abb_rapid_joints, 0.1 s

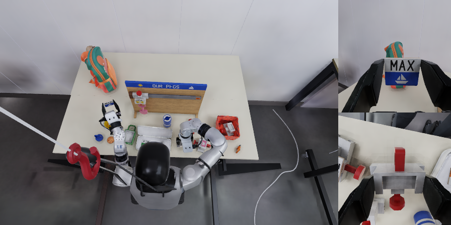R joints -92 -60 89 1 -7 -53 69, 221 -126 58, -12 -4 -99, -18 98 -2, 56. L joints -28 14 17 -42 -7 47 20, 346 271 258, 88 41 23, 42 -91 0, 47. Camera -107 -45 1069, 46 1 -89, 4 -100 1
T_ROB_R: MoveAbsJ [-92.2,-60.3,89.0,0.9,-7.2,-53.3,69.4], vmax, fine, tool0;
T_ROB_R: g_MoveTo 55.9;
T_ROB_L: MoveAbsJ [-27.8,14.3,17.5,-42.1,-6.5,46.6,19.7], vmax, fine, tool0;
T_ROB_L: g_MoveTo 47.1;

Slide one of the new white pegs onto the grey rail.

T_ROB_R: MoveAbsJ [-96.5,-75.3,85.7,-7.8,-6.8,-57.0,69.7], vmax, fine, tool0;
T_ROB_R: g_MoveTo 15.3;
T_ROB_L: g_MoveTo 2.1;
